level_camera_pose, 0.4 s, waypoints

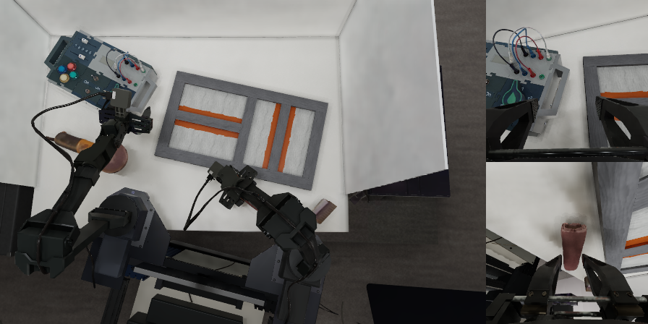R 12 1151 65, 27 94 -22, 61 1 79, 38. L -333 1003 330, 10 70 70, 97 8 -22, 67. Camera 1202, 0 99 16, 100 0 0
R503788266527594478561501579038 L417751332510570570597508478067

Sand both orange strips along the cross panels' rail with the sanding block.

R511782275521594473578501562000
